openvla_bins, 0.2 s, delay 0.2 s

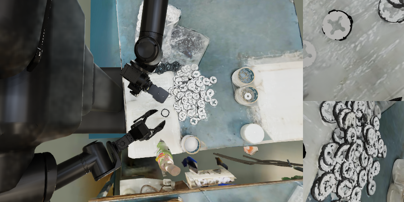R 37 74 789, 70 -45 55, 58 81 -8, 52. L -49 -61 789, 0 9 100, -57 82 -7, 48. Camera 837, 0 -9 -100

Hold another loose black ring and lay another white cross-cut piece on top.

138 122 135 128 128 128 140 128 129 141 128 128 128 130
